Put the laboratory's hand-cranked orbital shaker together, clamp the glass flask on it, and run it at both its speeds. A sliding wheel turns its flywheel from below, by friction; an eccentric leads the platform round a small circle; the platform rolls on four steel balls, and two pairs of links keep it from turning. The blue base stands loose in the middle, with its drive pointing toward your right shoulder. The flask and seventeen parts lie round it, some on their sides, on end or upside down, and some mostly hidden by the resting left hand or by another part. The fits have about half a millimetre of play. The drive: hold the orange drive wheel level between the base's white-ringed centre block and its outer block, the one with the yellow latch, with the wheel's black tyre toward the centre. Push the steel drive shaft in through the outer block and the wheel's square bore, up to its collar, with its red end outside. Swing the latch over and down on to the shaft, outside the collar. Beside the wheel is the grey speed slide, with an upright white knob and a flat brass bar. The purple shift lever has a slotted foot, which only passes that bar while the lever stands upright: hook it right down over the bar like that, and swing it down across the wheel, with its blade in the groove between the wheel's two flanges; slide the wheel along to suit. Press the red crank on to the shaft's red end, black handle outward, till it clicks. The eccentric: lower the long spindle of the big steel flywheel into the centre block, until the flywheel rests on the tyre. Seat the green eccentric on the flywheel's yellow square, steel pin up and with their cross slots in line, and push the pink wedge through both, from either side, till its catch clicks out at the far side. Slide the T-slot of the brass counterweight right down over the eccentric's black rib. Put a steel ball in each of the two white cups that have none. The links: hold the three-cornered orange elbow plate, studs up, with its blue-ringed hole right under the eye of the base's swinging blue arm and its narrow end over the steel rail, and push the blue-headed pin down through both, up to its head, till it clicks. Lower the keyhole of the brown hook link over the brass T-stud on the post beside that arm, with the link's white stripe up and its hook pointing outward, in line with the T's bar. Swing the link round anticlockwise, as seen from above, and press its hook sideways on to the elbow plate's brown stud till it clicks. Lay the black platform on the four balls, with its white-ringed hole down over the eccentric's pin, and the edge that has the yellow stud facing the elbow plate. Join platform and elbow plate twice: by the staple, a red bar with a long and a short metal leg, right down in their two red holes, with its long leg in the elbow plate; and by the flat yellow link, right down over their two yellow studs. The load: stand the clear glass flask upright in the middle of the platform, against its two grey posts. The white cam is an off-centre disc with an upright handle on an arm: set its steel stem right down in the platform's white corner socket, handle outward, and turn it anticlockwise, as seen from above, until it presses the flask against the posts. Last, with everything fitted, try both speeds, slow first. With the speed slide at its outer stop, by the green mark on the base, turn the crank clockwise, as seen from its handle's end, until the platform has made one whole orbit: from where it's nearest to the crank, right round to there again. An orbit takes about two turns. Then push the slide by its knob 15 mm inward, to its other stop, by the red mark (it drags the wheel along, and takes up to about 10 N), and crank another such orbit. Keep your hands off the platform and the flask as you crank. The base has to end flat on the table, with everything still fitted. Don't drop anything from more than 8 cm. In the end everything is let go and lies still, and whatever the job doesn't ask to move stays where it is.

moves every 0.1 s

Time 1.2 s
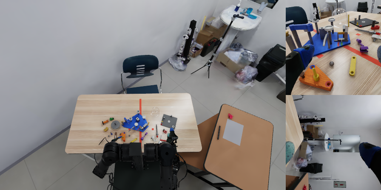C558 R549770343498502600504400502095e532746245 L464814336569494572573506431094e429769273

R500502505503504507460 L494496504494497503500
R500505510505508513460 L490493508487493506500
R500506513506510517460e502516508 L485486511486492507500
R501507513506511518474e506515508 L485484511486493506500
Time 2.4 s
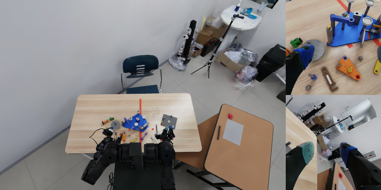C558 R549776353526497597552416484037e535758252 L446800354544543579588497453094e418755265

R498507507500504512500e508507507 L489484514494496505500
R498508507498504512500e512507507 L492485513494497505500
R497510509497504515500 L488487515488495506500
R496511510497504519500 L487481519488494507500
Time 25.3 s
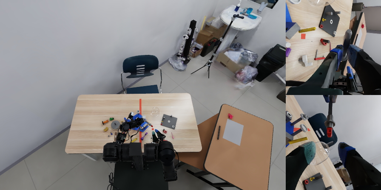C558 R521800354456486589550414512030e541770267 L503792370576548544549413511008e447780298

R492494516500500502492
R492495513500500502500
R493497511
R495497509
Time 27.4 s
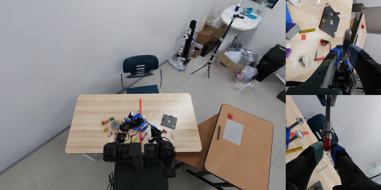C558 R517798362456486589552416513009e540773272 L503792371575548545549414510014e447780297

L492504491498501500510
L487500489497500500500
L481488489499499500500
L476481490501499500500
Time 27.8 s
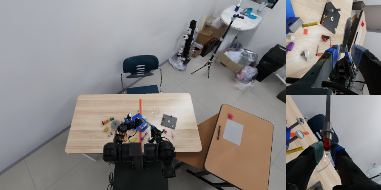C558 R516798362456486589552416513009e540773272 L498789367576548544549413510019e444780295

L483487493
L492498497e501500495
L499503498e505501497
L501502498
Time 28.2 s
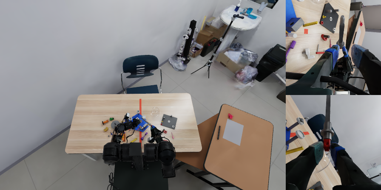C558 R516798362456486589552416513009e540773272 L496786366576547544549413509019e442779293

L500502499
L499502499
hold
hold
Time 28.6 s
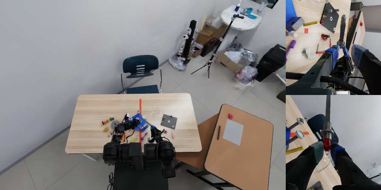C558 R516798362456486589552416513009e540773271 L495786365576547544549413510019e442779293

hold
hold
hold
R504505496492500503492 L488502504499500508513
R509510491485500505492 L476504509498500516513
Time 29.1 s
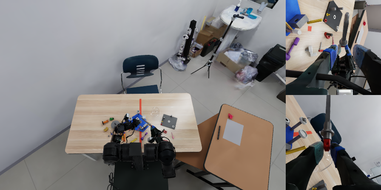C558 R517800361455492589554418520009e540773271 L493788365573554542553417513028e441779294

R510509490484499506492 L466505511499500519508
R510507493486499506492 L462507509498501517500
R507503496491500505492 L470507505498500513500e486494510
R507502496492500505492 L469507507498499512500e487494508
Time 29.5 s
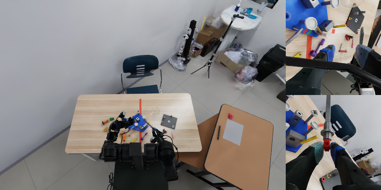C558 R520804359455505589560428535009e543770267 L481791367561569539570430516032e433776299

R506504496490499506492 L466507506497499512500
R507504496491499505492 L463508507497499513500
R506504496491500505492 L462507509498498513500
R507506496490499505492 L462507509498498513500
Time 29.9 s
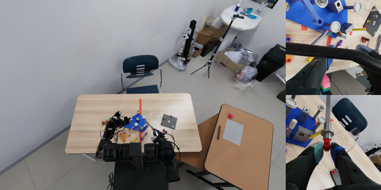C558 R522807357453515587565439545009e545768266 L468795369549580536579442520032e427773302

R507505496491499505492 L461507509498498513500
R509506495491500505492 L461508509498498512500
R508507493489499505492 L461508509498498512500
R509508493489499505492 L462508508497497512500e481484507
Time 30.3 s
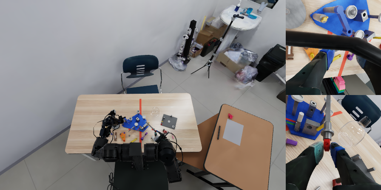C558 R525810354451525583568451555009e548767265 L454799371535588533586456525032e422769304

R509506494490500505492 L462507508497497512500e482483507
R509507494490500505492 L460508509498497513500
R509508493490499505492 L461507510498497512500
R509507494489499505492 L462509509498497512500
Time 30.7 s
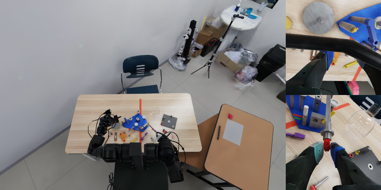C558 R528814352448533578570465562009e551766265 L440804373520593530591471531032e417764306

R509509494488500505492 L462509509497496512500
R509507495490500505492 L464509508497496512500
R508506495490499505492e516495505 L464509510497496512500
R508507495488499505492e519493506 L464511510497496512500
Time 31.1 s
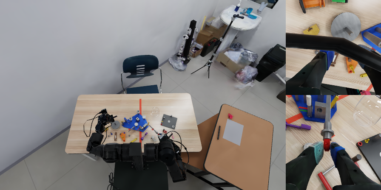C558 R532817349445542572572480566009e554765266 L426809375503597524592488537032e416762309

R506506495489499505492 L466510509497495511500e497492512
R504505495489499506492 L469511509497495512500e500493514
R504503497489499506492e516494508 L470511509497495512500
R504502499491499505492e519493510 L475509510498494510500
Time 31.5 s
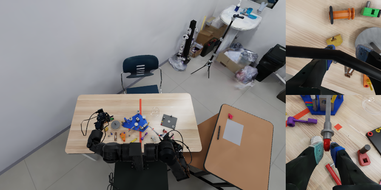C558 R533820347441549564572497569009e559763269 L414815377486597518590505544032e416760314

R504501500495499502492 L488504508499497505500
L493505507500498503500
L493508507501499503500
R499499502e514492507 L494510505500499503500
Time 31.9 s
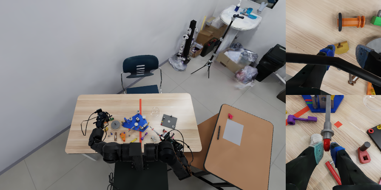C558 R534820347440550562572500569009e562762270 L410819378481597515588510547032e418761317

Re518490508 L496508505500499503500
L497505505
L497504505500500502500
L496504505
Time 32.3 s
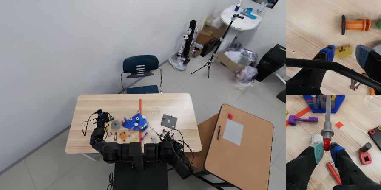C558 R534820347439550562571500570009e566760272 L408822379478597514587513548032e420762318

Re513491507 L497504506501500501500
Re514490508 L497503505501499501500
L498500504
L499498504
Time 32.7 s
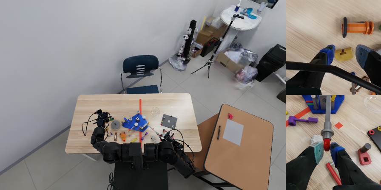C558 R534820347439550562571500570009e568758273 L407824379477596513586514549032e421762319

L500497504
L500498504
L500498504
L500498504
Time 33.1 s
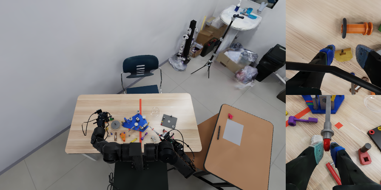C558 R534820347439550562572500570009e569758274 L407823380477596513586514549032e421762320

L500498503
hold
hold
hold
L498508501501501501489
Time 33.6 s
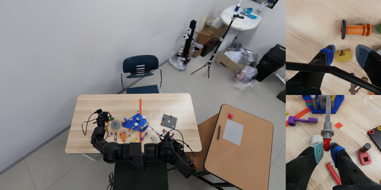C558 R534820347440550562572500570009e569758274 L407823380476596515586514549030e421762320

L497514502502501502489
L498517499502500501493
L499515499502500500500
L499513498
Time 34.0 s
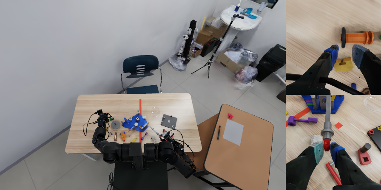C558 R534820347440550562572500570009e569758274 L406828382474595519587515548022e423763321

L498511498
L499509500
L498507502
L500504503
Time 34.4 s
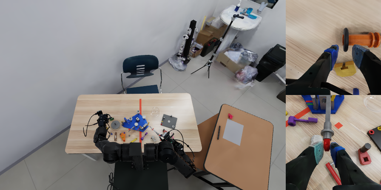C558 R534820347440550562572500570009e569758274 L405832381474595518587515548022e425763322

L500503502
L500504502
L499503501500500500478
L500502500500500500478
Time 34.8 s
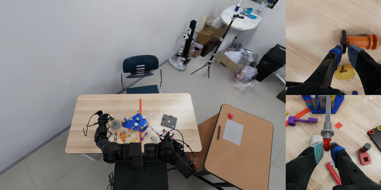C558 R534820347440550562572500570009e569758274 L404832383474595518587514548008e426763323

L500501498500499500490
L501501498500499500495
L500501498499499500495
L500502497499499500495
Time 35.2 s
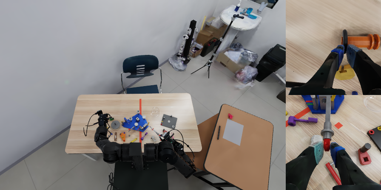C558 R534820347440550562572500570009e569758274 L405832383474595519587515548005e426763323

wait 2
L499501498
L499501498
hold
R492512501 L500491495
R483524503501501501492 L500480491498500500495
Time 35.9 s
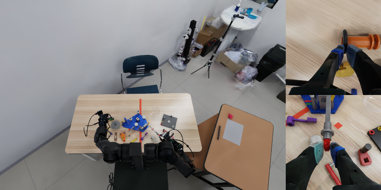C558 R532822348440549563572500569009e568759275 L406831381474595517586515548005e425763322

R482524502 L497480493
R488519502 L503476498
R492517503 L514472501
R493517504 L521467506
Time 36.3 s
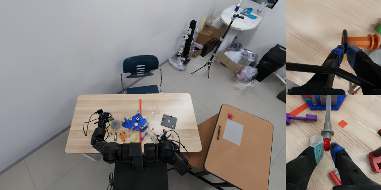C558 R528830349440549564573500569009e563765278 L410821380475595515586515549005e421762319

R493513500499499499492 L513477505
R496506500 L514478507502507500495
R498501500 L520474508502511499495
R499501499e504498503 L521474509503512499495e499498501
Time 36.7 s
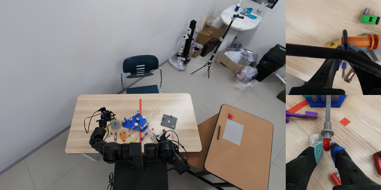C558 R527832349440549563573500569009e562767279 L417814381477596518590514540005e419761318

R498501499e504498503 L523476508502514499495e500499502
L528478505501516498495
L522484503500513499495
L523484504501513499495
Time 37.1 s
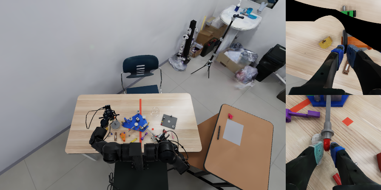C558 R526833349440550562572500570009e563766279 L426807382483596522597512523005e419760319

L529482504501516498495
L524485504501513499495
L526486504501513498495e498491509
L532487503500516498495e499489511
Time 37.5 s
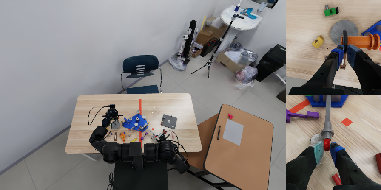C558 R526832349440550563572500569009e563766279 L437803382490597523599509505005e419759321

L526487505501514499495
L525488506502513499495
L533489504501516498495
L530492503501514498495e502490512
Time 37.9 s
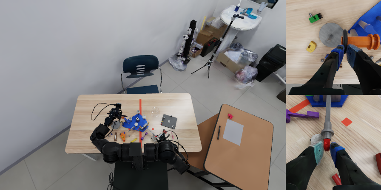C558 R526832349440550563572500569009e563766280 L448800382497597524599507485006e421757324

L530493504501514498495e502488514
L530493505501516499495
L524492506502512499495
L530495505501513498495
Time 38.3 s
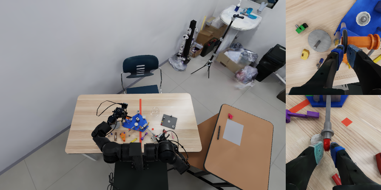C558 R526832349440550563572500569009e563766280 L459799382503597524594505468005e423755329

L534499503500517498495e510492515
L528498503501513498495e506490513
L525499504502513498495
L530502505501517498495
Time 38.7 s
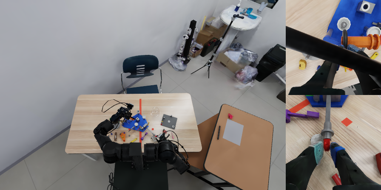C558 R526832349440550563572500569009e563766280 L469801382510597522586502449006e426754332

L524501504501512498495
L525504502500513498495
L528509503500517498495e514496511
L534516502500513498495e520500511
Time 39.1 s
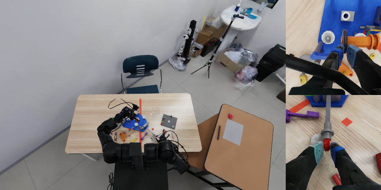C558 R526832349440550563572500569009e563766280 L480805382517597518575499433006e432754336

L530517502501506499495
L526516501501503499495
L520514499
L513515498
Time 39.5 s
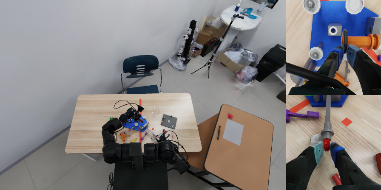C558 R526832349440550563572500569009e563766280 L488811383519596518572499431006e438756338

L508514500
L504513499
Re504498503 L504510499
Re504498503 L503508499e507509495
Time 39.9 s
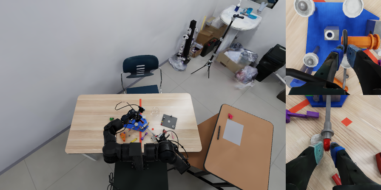C558 R526833349440550563572500569009e563766280 L490816383518597519572500431006e441758337

L503507500e507509495
L504507498
L504508498
L503506500
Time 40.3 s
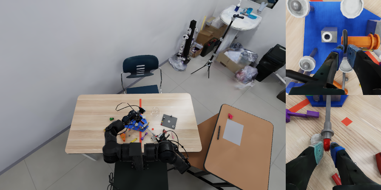C558 R526833349440550562572500569009e564766280 L491819382518597518572499431006e443760336

L502503501
hold
hold
hold
hold
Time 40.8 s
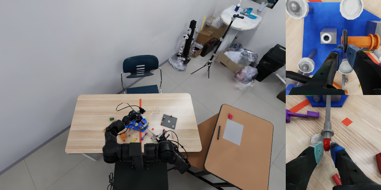C558 R526833349440550563572500569009e564766280 L491819382518597518572499431006e443760336

hold
hold
L500502501
L500505500501501500495
L500507499
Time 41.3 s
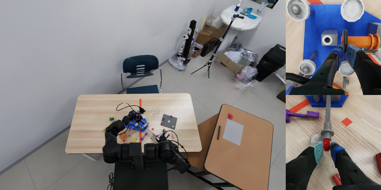C558 R526832349440550563572500569009e564766280 L491820383519596519572500430006e443761336

L500507498
L500508498
L501508498
L501509497
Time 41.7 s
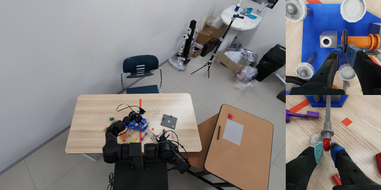C558 R526832349440550563572500569009e564766280 L491822383519596519572500430006e444761335

L500509497
L500509498
L501509498
L501509498
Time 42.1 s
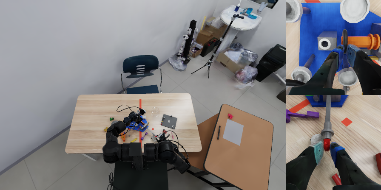C558 R526832349440550563572500569009e564766280 L491825383519596519572500430006e445762335

L501509497
L500506498
L500503498
Le502504496
